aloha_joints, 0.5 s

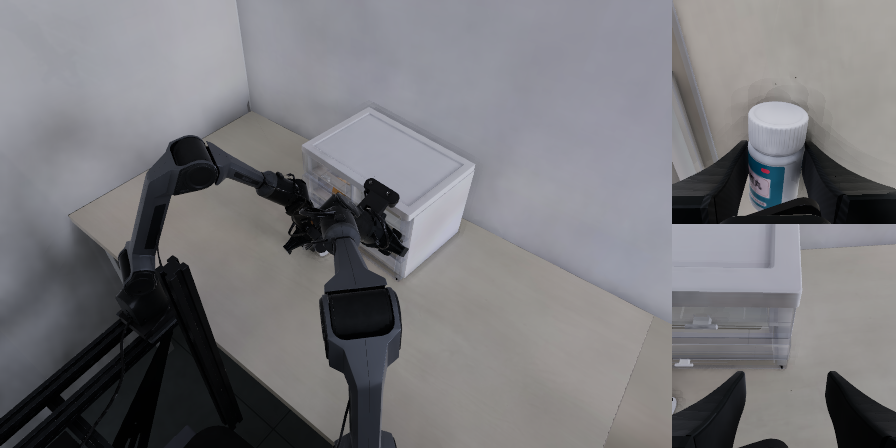R joints 40 101 -77 -43 52 75, 376 -68 211, 67 -9 -74, -12 -99 1, 55. L joints -30 119 -68 19 29 62, 393 145 24, 31 2 -95, -93 21 -30, 36. Camera -213 -412 951, 54 44 -72, 63 -77 0
[-0.516, 2.073, -1.185, 0.324, 0.512, 1.081, 0.37, 0.695, 1.757, -1.352, -0.758, 0.906, 1.318, 0.56]

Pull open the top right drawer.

[-0.514, 2.056, -1.182, 0.330, 0.516, 1.078, 0.16, 0.695, 1.757, -1.352, -0.758, 0.906, 1.318, 0.57]
